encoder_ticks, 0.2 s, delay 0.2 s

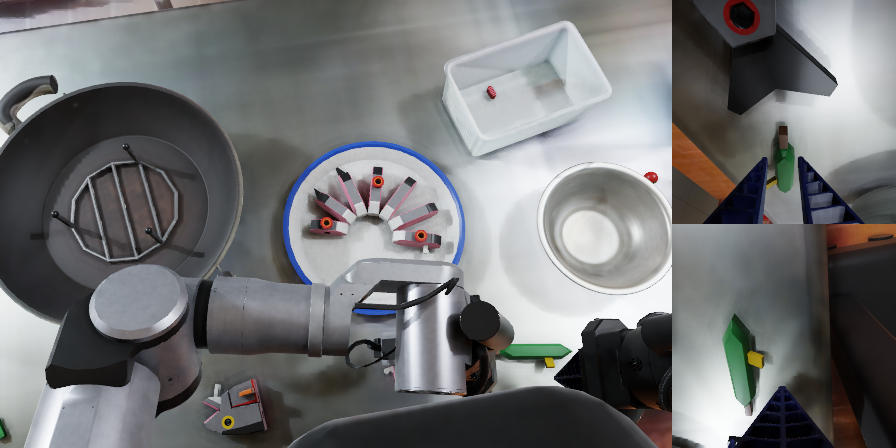R joints -17 -112 59 -142 -67 30 60, 139 -293 57, 2 17 -98, -99 16 0, 0. L joints -75 10 -78 -95 62 64 -93, 192 -204 44, -6 -37 -93, 99 -17 0, 25. Camera 155 11 838, 30 -5 -95, -17 -99 0
1851,774,2721,427,1286,2385,2736,0,1193,2163,1161,965,2749,2771,990,25

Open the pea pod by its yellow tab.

1851,774,2721,427,1286,2385,2736,0,1206,2141,1145,1006,2738,2750,1004,26
